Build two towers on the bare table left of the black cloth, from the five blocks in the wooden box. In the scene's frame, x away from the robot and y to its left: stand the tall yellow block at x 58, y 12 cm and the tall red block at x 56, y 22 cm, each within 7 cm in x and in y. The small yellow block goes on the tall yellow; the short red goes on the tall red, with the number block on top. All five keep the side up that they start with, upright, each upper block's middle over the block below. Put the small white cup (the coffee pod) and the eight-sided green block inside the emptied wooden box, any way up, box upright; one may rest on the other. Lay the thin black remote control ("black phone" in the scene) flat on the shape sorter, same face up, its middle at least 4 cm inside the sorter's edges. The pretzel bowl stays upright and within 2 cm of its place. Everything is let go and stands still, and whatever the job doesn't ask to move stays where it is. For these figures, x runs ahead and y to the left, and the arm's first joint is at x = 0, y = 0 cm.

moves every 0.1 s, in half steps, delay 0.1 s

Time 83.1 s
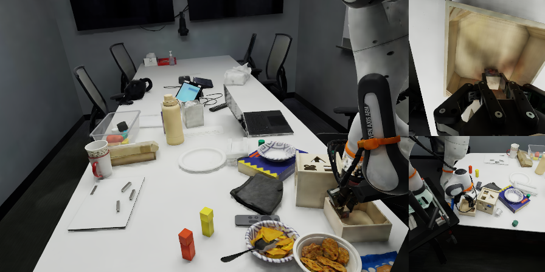C525 R593649418498599516401501484029e585488390

R501480482500500500472
R501462468500500500472
R501420468500500500472
R500376474
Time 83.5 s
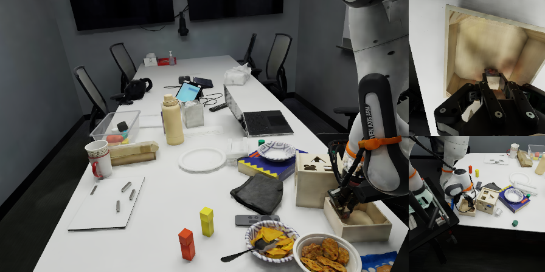C525 R593649417498599515401500483028e586487389

R481344479500494500490e580338340
R459328474498490500490
R460362470496490499490
R445394462496488501490
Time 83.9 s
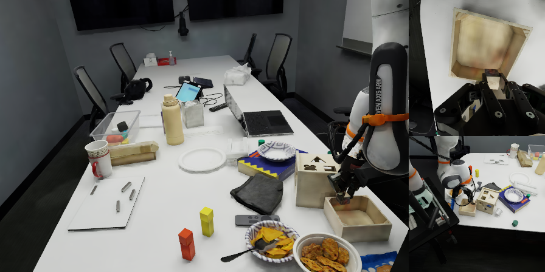C525 R590633417498599516402501481028e592472376

R436426456496488501490
R424444454496486499490
R435460462496488497490
R429466463496490497490
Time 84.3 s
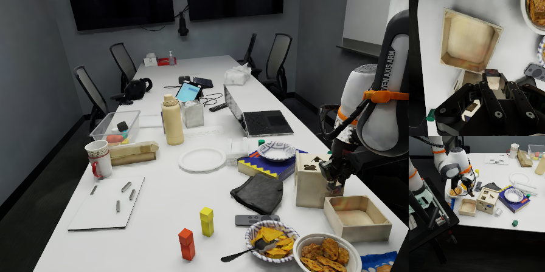C525 R580622414496599516404501473028e597462361

R424472467496492499490
R416474465496490499490
R433478472496494499490
R427480475496494499490
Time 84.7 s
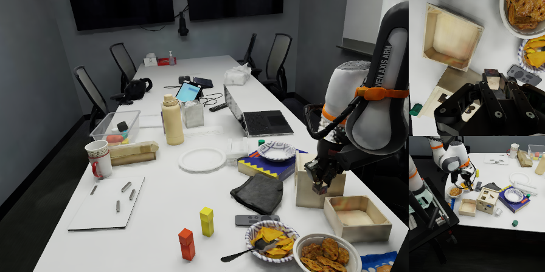C525 R569619410495599515406501465028e595460355

R420482478496492499490
R408482476496490497490
R426484481498490498490
R426488483498490498490
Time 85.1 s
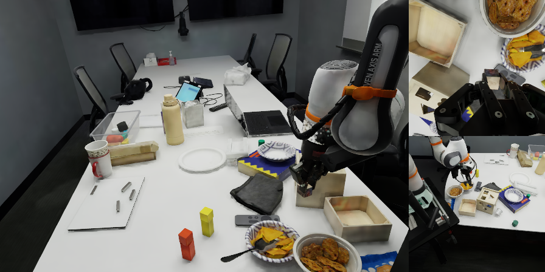C525 R557617407494599514409500459028e593460353

R422490480498490498490
R412492477496488497490
R426496481497490495490
R424500483497488495490
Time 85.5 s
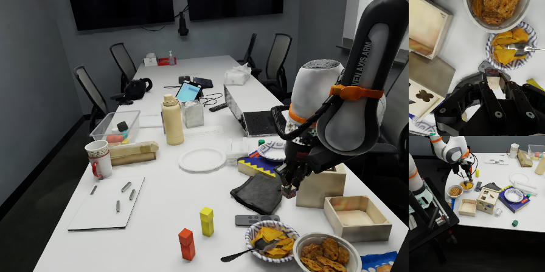C525 R545616404492599514412499453028e591460351

R421504484499486496490
R412504481499484496490
R428506483497488495490
R424506483497488493490
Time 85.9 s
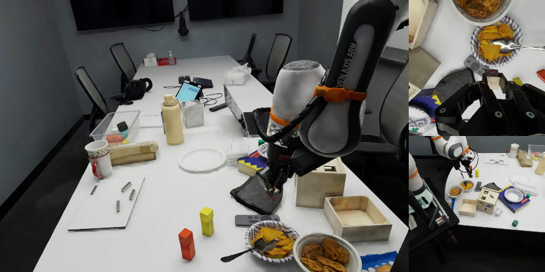C525 R533615402490599513416499446028e587461351

R421506484499486494490
R412504483499482496490
R427506485499486496490
R423506485499486496490
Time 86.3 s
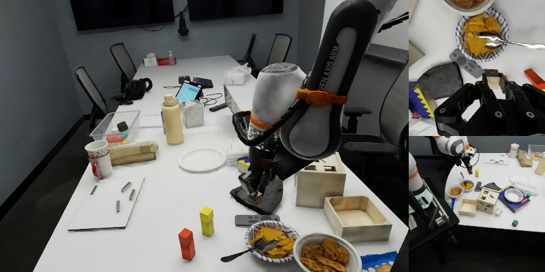C525 R522615399489599513421499439028e582463351

R421506484499486494490
R410506483499484494490
R425506485499488494490
R423508485499488494490
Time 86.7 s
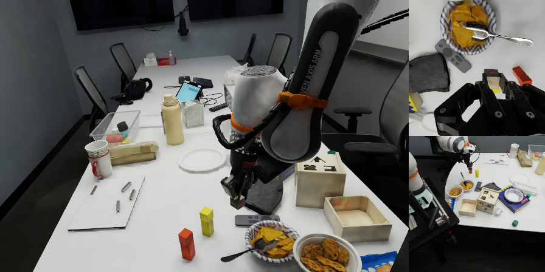C525 R510615396488599512426499433028e578465352

R421508484499488494490
R410508483499486496490
R425508485499488496490
R423512485499488496490
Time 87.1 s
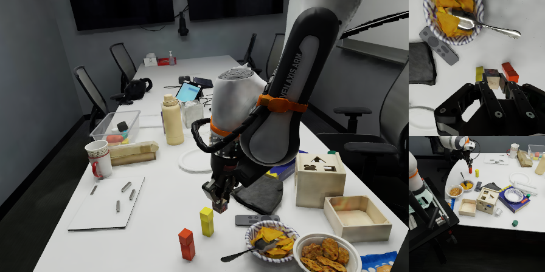C525 R498615394487599511430499428028e573468353

R421516484499488494490
R415518484499488494490
R415524484499488494490
R423528487501490494490
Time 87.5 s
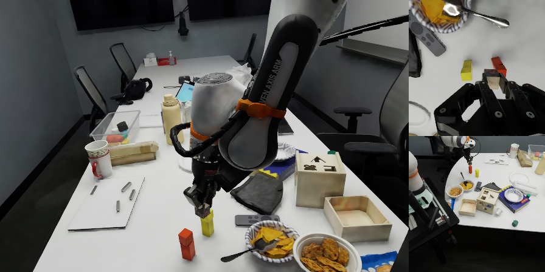C525 R487616391486599510435499424028e568471354

R437530491501492494490
R458524496501494494490
R472528498501496494490
R484528500501498494490
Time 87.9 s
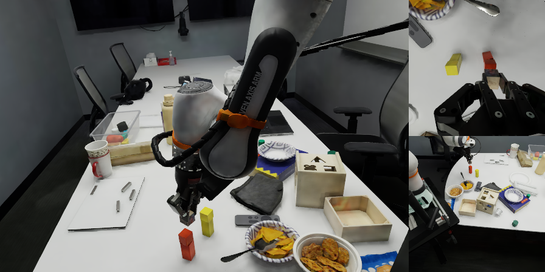C525 R477620389486599509438499421028e562476355

R488530500501498494490
R490528501
R490522501
R492520501
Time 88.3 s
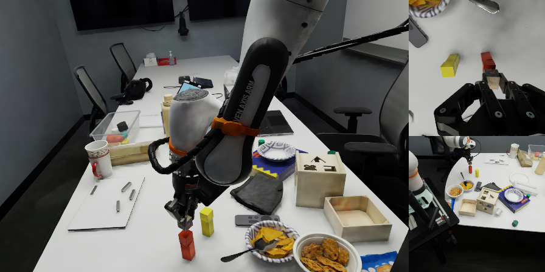C525 R476623389487599509439499421028e559478356

R494520501
R495522503
R497520504
R497514506
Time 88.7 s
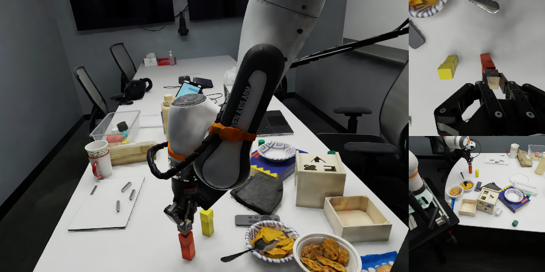C525 R476626389487599508439499421028e558480356

R497508506
R497504506
R497502506
R497502506
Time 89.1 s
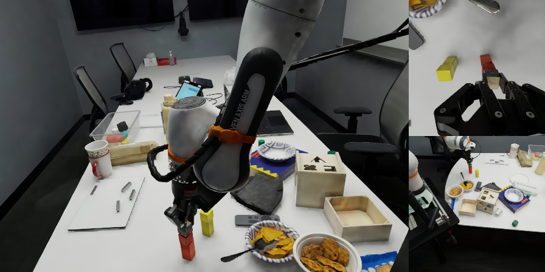C525 R476627389488599508439499421028e557481357

R497502506
R497502504
hold
hold
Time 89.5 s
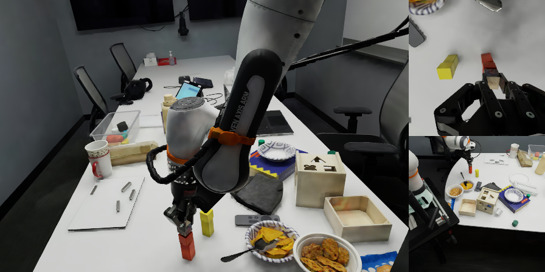C525 R475627389488599509440500420028e556481356

hold
hold
hold
R502504500
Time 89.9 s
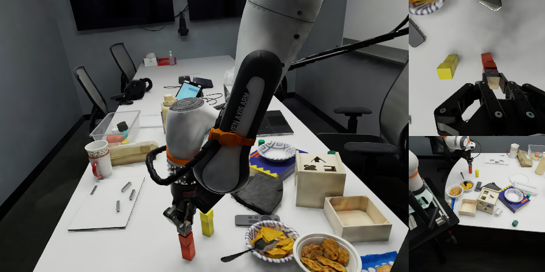C525 R475628389488599510439501421028e556481356

R502508500
R502510500
R500512500
R498508500
